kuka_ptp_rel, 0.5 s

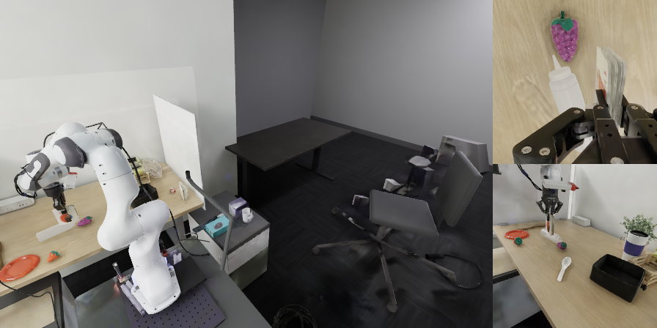R joints 7 21 16 -110 -8 130 -53, 575 237 160, 0 0 -100, -98 19 0, 14. Camera -762 91 958, 68 -56 -48, -64 -77 0

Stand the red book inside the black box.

PTP_REL {A1 -5.62, A2 -1.86, A3 -0.29, A4 -1.30, A5 0.92, A6 -0.46, A7 -9.68}
GRIP(0.3)
